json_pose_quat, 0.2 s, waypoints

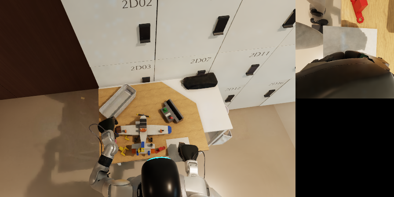R 189 -150 48, 16 35 -92, 98 6 20, 0, tips -27 81 126, -24 87 121, -56 43 54. L 328 186 100, 6 -34 -94, 99 13 1, 58, tips 10 50 132, 7 115 134, 43 42 58. Camera -32 39 1115, 47 -3 -88, -7 -100 0
{"right": {"position": [0.189, -0.150, 0.048], "rotation": [0.058, -0.659, -0.726, -0.187], "gripper": 0.000, "thumb": [-0.027, 0.081, 0.126], "index": [-0.024, 0.087, 0.121], "middle": [-0.056, 0.043, 0.054]}, "left": {"position": [0.328, 0.186, 0.100], "rotation": [0.136, 0.649, 0.741, -0.110], "gripper": 0.058, "thumb": [0.010, 0.050, 0.132], "index": [0.007, 0.115, 0.134], "middle": [0.043, 0.042, 0.058]}}

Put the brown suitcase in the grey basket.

{"left": {"position": [0.328, 0.186, 0.092], "rotation": [0.134, 0.649, 0.741, -0.111], "gripper": 0.064, "thumb": [0.009, 0.051, 0.132]}}
